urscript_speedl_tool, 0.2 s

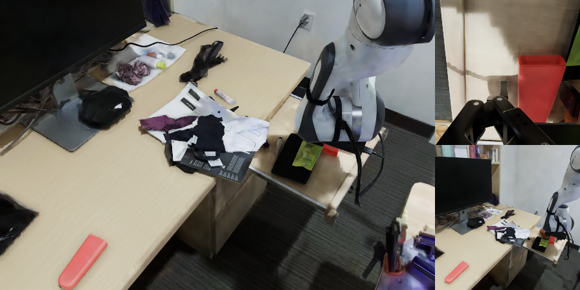R 337 824 743, 12 97 23, -88 0 47, 62. Camera 763, 0 75 67, 100 0 0

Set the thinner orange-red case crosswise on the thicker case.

speedl(in_tool([0.000, 0.001, 0.002, 0.00, 0.00, 0.00]), a=5)
rq_move(74)
